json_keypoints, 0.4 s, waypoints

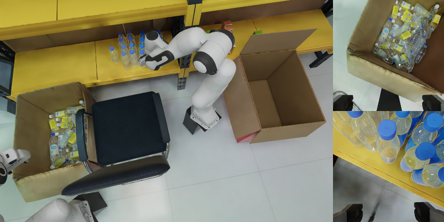R 460 -448 588, 14 1 -99, -3 -100 -2, 60. L 325 534 689, -2 1 -100, -1 -100 -1, 78. Camera -223 -28 1734, 26 -22 -94, -63 -77 0
{"right": {"points": [443.8, -449.1, 706.6, 461.7, -407.8, 588.4, 459.1, -487.7, 587.1]}, "left": {"points": [326.6, 532.0, 808.6, 324.1, 484.6, 688.0, 325.5, 582.6, 689.3]}}

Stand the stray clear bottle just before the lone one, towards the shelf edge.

{"right": {"points": [548.1, -457.1, 715.6, 570.0, -414.6, 598.1, 574.2, -496.5, 597.9]}}
